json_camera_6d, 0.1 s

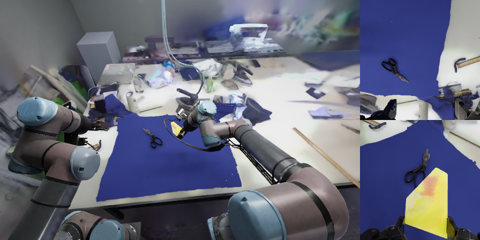R 7 78 941, -37 42 82, 52 -64 56, 64. L -371 42 708, 0 21 98, -100 6 -1, 87. Camera 969, -2 -67 -74
{"right": {"position": [0.007, 0.078, 0.941], "rotation": [-0.769, -0.639, -0.021, 0.518, -0.642, 0.565], "gripper": 0.064}, "left": {"position": [-0.371, 0.042, 0.708], "rotation": [0.059, 0.977, -0.206, -0.998, 0.058, -0.010], "gripper": 0.087}}

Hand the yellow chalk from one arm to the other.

{"right": {"position": [-0.001, 0.078, 0.936], "rotation": [-0.767, -0.641, -0.033, 0.512, -0.642, 0.570], "gripper": 0.054}, "left": {"position": [-0.371, 0.042, 0.708], "rotation": [0.059, 0.977, -0.206, -0.998, 0.058, -0.010], "gripper": 0.087}}
